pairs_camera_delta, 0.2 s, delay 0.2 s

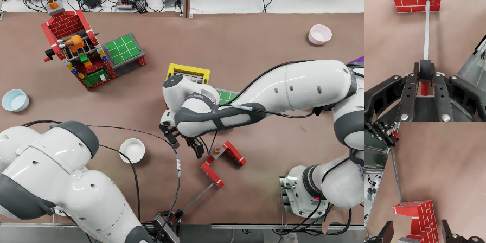R 53 120 912, 23 71 67, -48 -52 71, 73. L -16 401 935, 54 -26 80, 66 72 -21, 19. Camera 1063, 0 -32 -95

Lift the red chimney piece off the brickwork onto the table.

R: position x=+0 y=+0 z=+0 grip=-1 | L: position x=+7 y=+1 z=+5 rotation rx=+0.6 ry=+0.0 rz=+1.0 grip=-19
